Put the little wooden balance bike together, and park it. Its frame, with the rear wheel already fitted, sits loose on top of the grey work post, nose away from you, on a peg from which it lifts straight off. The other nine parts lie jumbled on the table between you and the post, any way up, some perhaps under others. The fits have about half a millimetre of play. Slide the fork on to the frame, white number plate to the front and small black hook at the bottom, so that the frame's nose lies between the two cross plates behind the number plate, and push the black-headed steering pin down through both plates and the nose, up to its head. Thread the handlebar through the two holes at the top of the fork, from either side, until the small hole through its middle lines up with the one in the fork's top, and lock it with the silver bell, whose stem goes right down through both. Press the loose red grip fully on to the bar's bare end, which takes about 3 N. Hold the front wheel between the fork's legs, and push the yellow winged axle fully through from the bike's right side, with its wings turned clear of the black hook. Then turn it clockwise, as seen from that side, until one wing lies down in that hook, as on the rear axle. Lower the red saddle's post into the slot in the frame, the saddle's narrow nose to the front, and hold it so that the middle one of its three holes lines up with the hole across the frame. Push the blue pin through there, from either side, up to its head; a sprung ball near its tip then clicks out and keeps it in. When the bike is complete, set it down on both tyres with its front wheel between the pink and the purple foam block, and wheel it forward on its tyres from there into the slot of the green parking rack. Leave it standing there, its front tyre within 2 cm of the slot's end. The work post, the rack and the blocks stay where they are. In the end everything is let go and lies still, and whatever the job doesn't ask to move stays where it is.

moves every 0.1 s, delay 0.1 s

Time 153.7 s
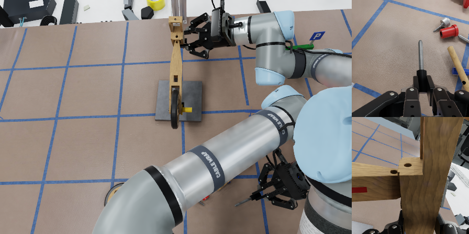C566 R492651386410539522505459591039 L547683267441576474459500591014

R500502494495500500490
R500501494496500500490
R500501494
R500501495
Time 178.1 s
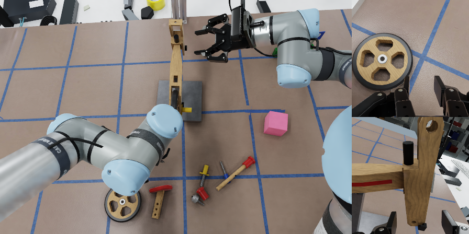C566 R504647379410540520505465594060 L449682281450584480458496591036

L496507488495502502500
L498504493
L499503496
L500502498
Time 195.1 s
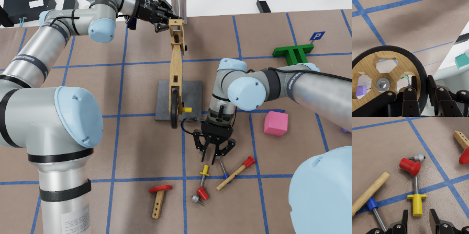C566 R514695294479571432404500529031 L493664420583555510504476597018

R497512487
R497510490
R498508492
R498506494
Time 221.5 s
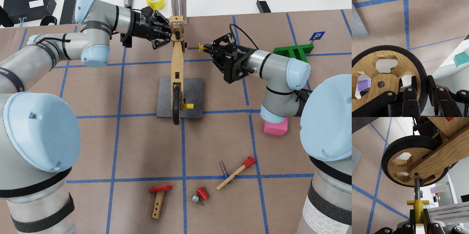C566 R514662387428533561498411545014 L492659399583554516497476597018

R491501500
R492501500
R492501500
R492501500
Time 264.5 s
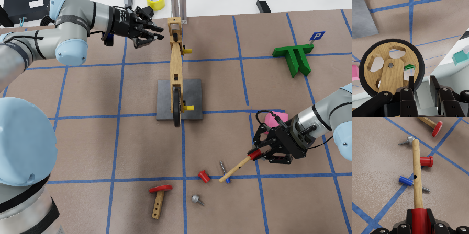C566 R548679299439576478443478579022 L479651394583554517497476597025

R506462569489510496490
R505456578487512496490
R503450585485513495490
R500446589484515495490
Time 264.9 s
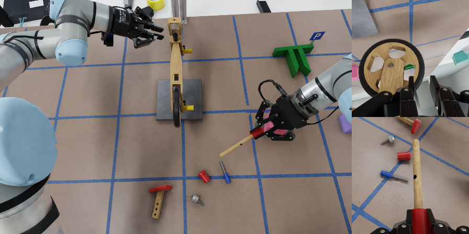C566 R549670316440576476450487586022 L479651394583554517497476597025

R496443591483516494490
R492440591483517493490
R488439589482517493490
R484439586482517493490
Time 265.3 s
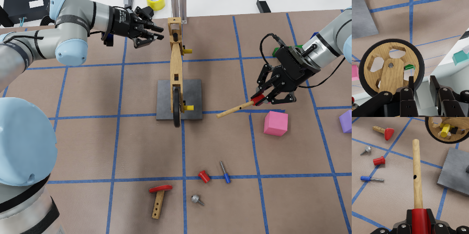C566 R549656338440576474462502592022 L479651394583554517497476597025

R480439581482517492490
R476441574482517492490
R474444566482517492490
R472447558483516492490
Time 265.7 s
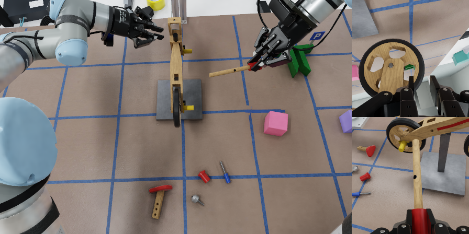C566 R544642358441576471476518595022 L479651394583554517497476597025

R471452550484515493490
R471456542485514493490
R472462534486513494490
R474467526488511494490
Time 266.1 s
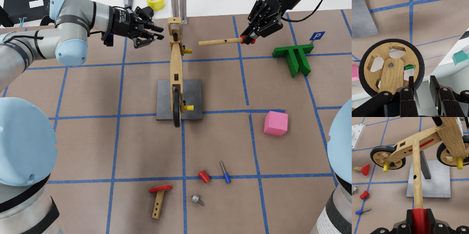C566 R537630370442575468490532594022 L479651394583554517497476597025

R477473520489510495490
R481479514491508496490
R486486509494506497490
R491491506496503498490
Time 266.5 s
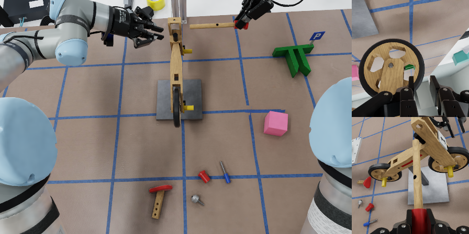C566 R532623374442575467499540592022 L479651394583554517497476597025

R494496503
R497498501
R498500500
hold
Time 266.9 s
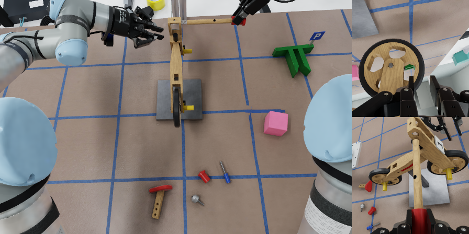C566 R531622375443575466501542591022 L479651394583554517497476597025

hold
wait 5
L498483495501499504500
L493446482501499513500
L487410465502498522500
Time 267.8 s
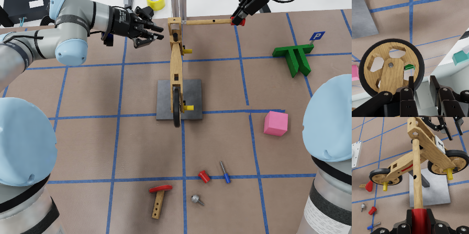C566 R531622375443575466500542591022 L479649393582555517497475597025

L486401458502497524500
L488419464502498519500
L491445474501498513500
L495470485501499507500
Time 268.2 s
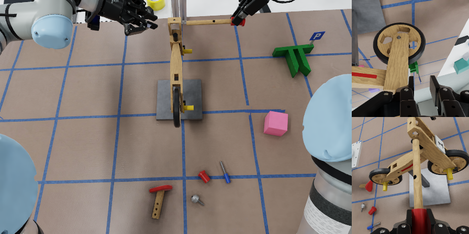C566 R531623375443575466500542591022 L476628385570569519499474596025

L497484492500500504500
L499492496
L500495498
L500497499
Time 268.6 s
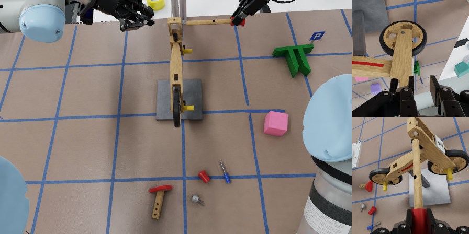C566 R531623375443575466500542591022 L475625383568571519500474597025

L501499500
hold
hold
hold
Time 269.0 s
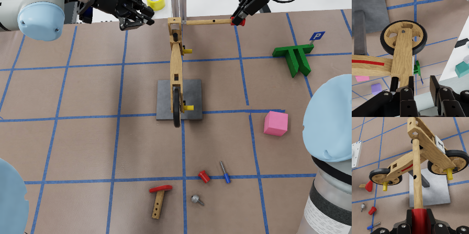C566 R531622375443575466500542591022 L475624383568571519500474596025

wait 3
L500502500
L500502500
hold
hold
L504493493500499504500
L513474478502497512500
L520454463504494520500
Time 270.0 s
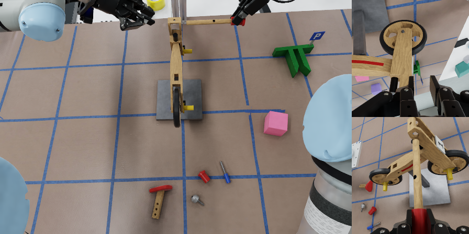C566 R531622375443575466500542591022 L476624382567572519500474597025

L521445459506494522500
L516454466505495518500
L509468477504496512500
L504480487503498506500
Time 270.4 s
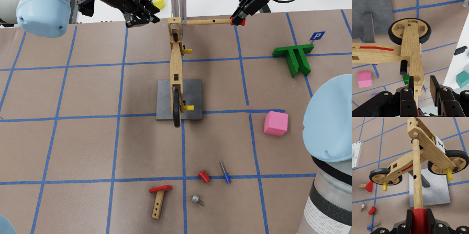C566 R531622375443575466500542591022 L480613373553581525501471596025

L502488494502499503500
L501493497
L500495498
L500497499
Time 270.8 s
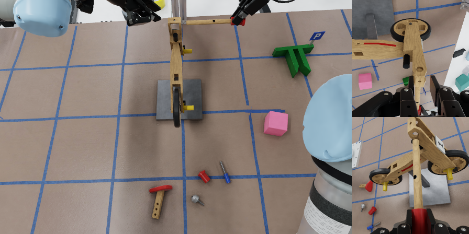C566 R531622375443575466500542591022 L481611372551582526501469595025

L500498499
hold
hold
hold
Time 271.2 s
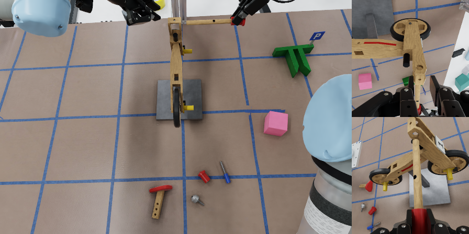C566 R531622375443575466500542591022 L481610372551582527501469595025

hold
L503506502500500500520
L506510504500500500520
L508514505499499500520
L510517506499499500520
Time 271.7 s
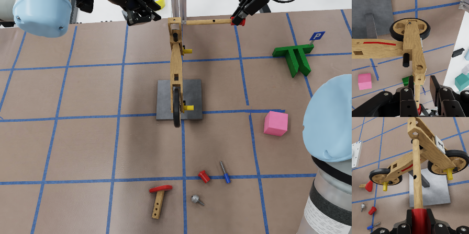C566 R531622375443575466500542591022 L482611372551582527501468595039

L508515505499499500505
L508515504
L507514504
L507514504
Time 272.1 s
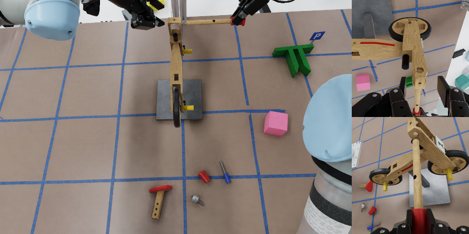C566 R531622375443575466500542591022 L484614373551582527500469595045

L507513504
L507512504
L506511503
L505511503
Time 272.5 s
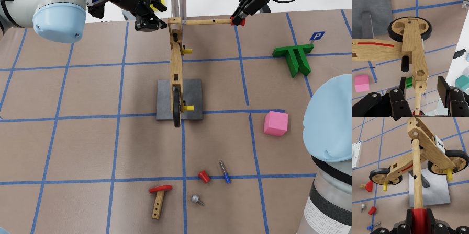C566 R531622375443575466500542591022 L485617374551582527500469595045

L504509502
L504509502
L503508502
L503508502
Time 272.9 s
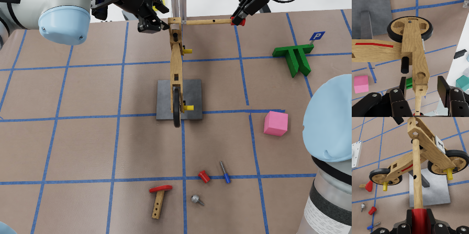C566 R531622375443575466500542591022 L486618374551582527500469595045

L503507502
L503507502
L503507502
L503507502
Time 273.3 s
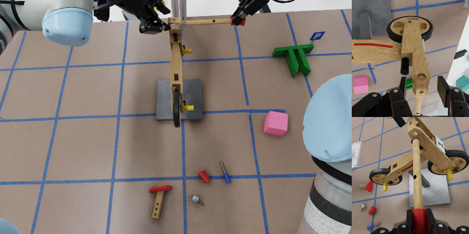C566 R531622375443575466500542591022 L487619375551582527500469595045

L502506502
L502506502
L502506502
L502506502
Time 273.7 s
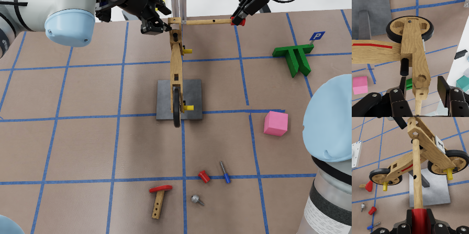C566 R531622375443575466500542591022 L487620375551582527500469595045

L502506501
L502506501
L502505501
L502505501
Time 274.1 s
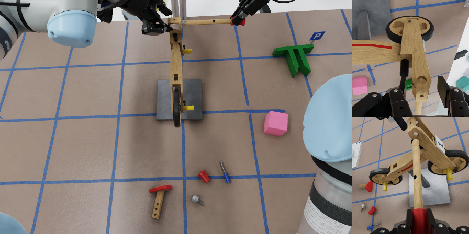C566 R531622375443575466500542591022 L488621375551582527500469595045

L502505501
L502505501
L501504501500500501460
L501504501500500501460
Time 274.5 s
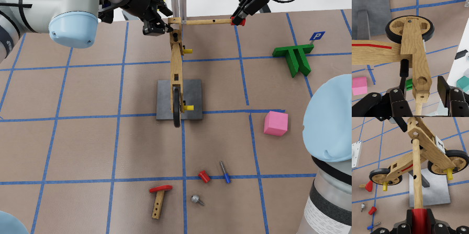C566 R531622375443575466500542591022 L488622376551582527500469595045

L500503501500500500460
L500503501
L500502501500500500471
L500502501500500500474
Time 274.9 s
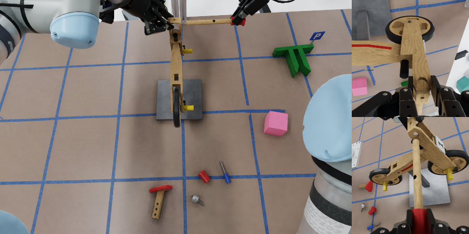C566 R531622375443575466500542591022 L489622376550582527500469595026

L500502501499500500474
L500502500499500500474
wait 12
R497500501
R495500502501500501490
R492500502
R490500502
R491501501
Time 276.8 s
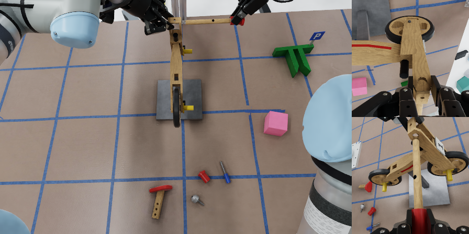C566 R530622375442575466500541591022 L489622376550582527500469595026

R492501501
R493501500
R494501500
R495501500
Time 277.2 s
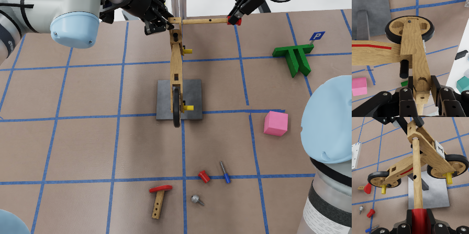C566 R528622376442575467500541591022 L489622376550582527500469595026

R495501500
R495501500
R495501500
R493501500
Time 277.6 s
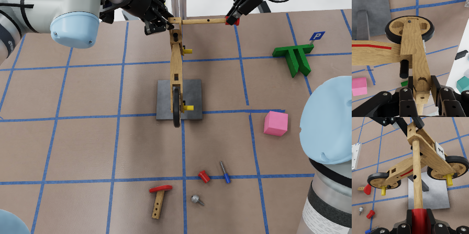C566 R527622376442574467500541591022 L489622376550582527500469595026

R491501500
R489501500
R487500500
R486500500
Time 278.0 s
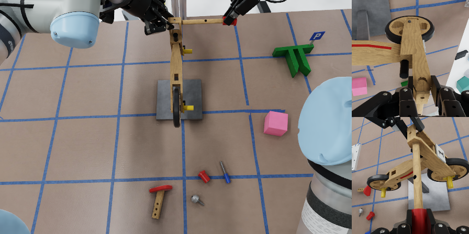C566 R525623376442574466500541591022 L489622376550582527500469595026

R486500500
R488500501
R490500501
R492500501
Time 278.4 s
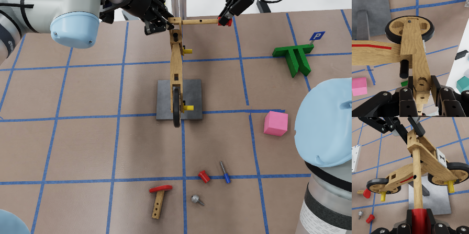C566 R521623375442574466500541591022 L489622376550582527500469595026

R494500501
R494500500
R495500500
R492500500500499501490
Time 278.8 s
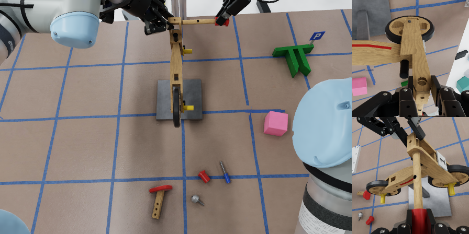C566 R520623376442574466500541591022 L489622376550582527500469595026

R489500500
R486500500
R487500500
R486500500
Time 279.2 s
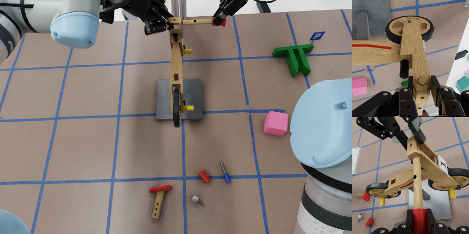C566 R517623376442574466499541591022 L489622376550582527500469595026

R486500500
R485499501500501500490
R486499501
R486499501501501501490
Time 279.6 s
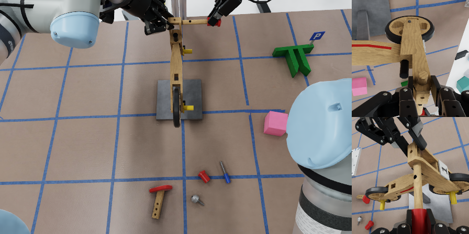C566 R514623375442574466499541591022 L489622376550582527500469595026

R487500501
R488500500
R489499500500499501490
R500500500500500500490
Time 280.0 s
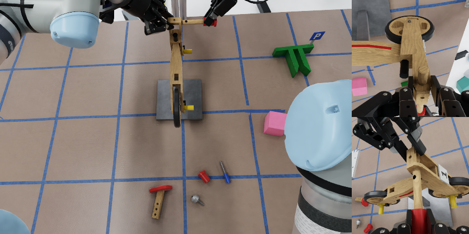C566 R512623376442574467500541591022 L488622376550582527500469595026

R500500500
R506501500
R506501501
R504501500
